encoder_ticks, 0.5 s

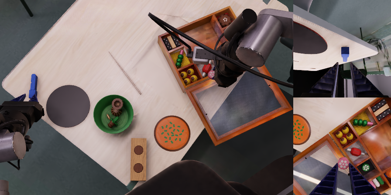R joints -33 -91 49 -107 -89 52 -114, 325 -370 105, 17 20 -97, 76 -65 0, 25. L joints -45 31 -32 -63 52 41 -78, 576 125 49, 53 -34 -78, 54 84 1, 29. Camera 136 -16 1105, 23 -14 -96, -54 -84 0
1670,1008,2603,828,1034,2635,749,25,1535,2398,1679,1329,2641,2512,1162,29

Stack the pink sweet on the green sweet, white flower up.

1721,1071,2554,1041,1001,2625,769,0,1535,2398,1679,1329,2641,2512,1162,29
